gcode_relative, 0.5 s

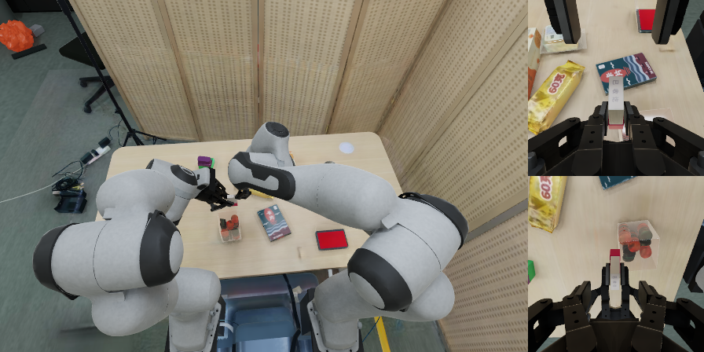R 355 92 267, -3 37 -93, -100 -7 0, 53. L 351 134 185, 5 -68 -73, -100 -8 0, 17. Camera -154 20 1131, 55 -2 -84, -1 -100 2

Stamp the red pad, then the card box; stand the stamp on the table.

T1 G91 G1 X0.1 Y9.2 Z-22.2 A0.0 B0.0 C0.0 S52.7
T2 G91 G1 X0.0 Y0.0 Z0.0 A-0.1 B0.0 C0.1 S0.2
